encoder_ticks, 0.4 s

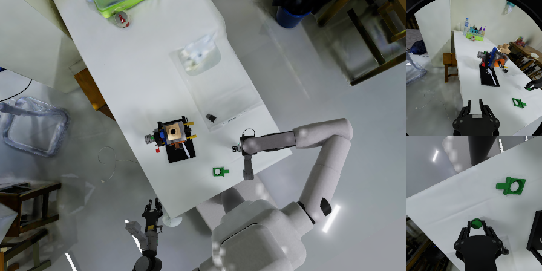R joints 63 60 -92 -123 -23 3 77, 264 -181 50, -1 0 -100, 46 89 -1, 35. L joints -3 117 69 -136 -87 -30 -2, 283 285 146, 70 -41 -59, -32 -91 25, 26. Camera 352 -34 1318, 5 -2 -100, -55 -84 -1
2770,2736,998,647,1791,2079,2924,35,2011,3380,2836,506,1060,1705,2031,26

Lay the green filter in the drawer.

2832,2621,924,644,1766,1996,2924,0,2011,3380,2836,506,1060,1705,2031,27
